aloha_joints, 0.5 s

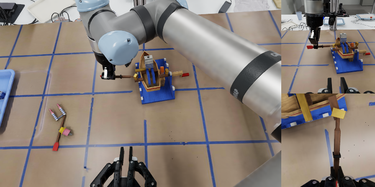R joints 120 -53 68 -102 -86 127, 557 117 143, -8 5 -100, -99 13 8, 8. L joints -153 -80 -139 -12 141 -44, 259 38 282, 87 1 -50, 1 -100 0, 18. Camera 226 -16 698, 41 4 -91, -2 -100 -5
[-2.667, -1.401, -2.429, -0.212, 2.456, -0.770, 0.21, 2.089, -0.928, 1.186, -1.787, -1.499, 2.212, 0.09]

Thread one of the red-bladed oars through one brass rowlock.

[-2.667, -1.401, -2.429, -0.212, 2.456, -0.770, 0.20, 2.080, -0.918, 1.176, -1.786, -1.492, 2.293, 0.00]
